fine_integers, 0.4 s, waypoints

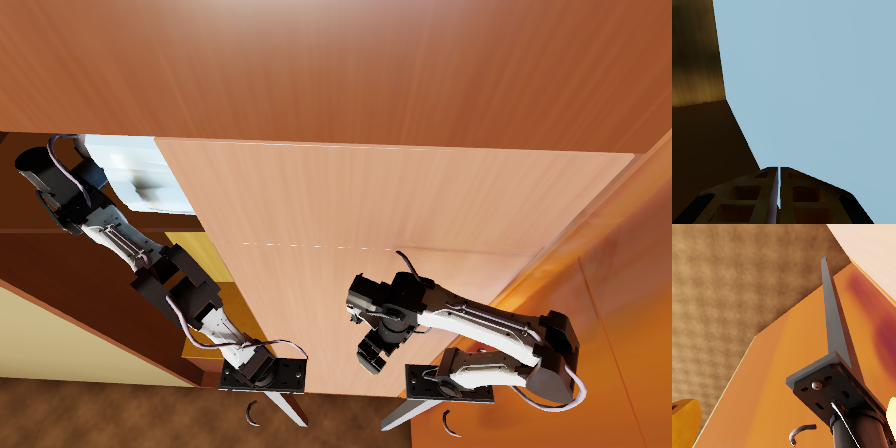R 47 -61 147, -15 4 -99, 76 -64 -14, 94. L 384 505 427, 91 -41 0, -41 -91 3, 0. Camera -171 42 985, 54 2 -84, 5 -100 0
4671,-6087,14670,-27517,-12922,1776,9400,38372,50527,42687,19848,-4020,19642,0

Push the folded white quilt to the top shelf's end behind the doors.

4674,-6082,14672,-27524,-12914,1763,9400,38073,44295,42783,19226,-5059,19041,0
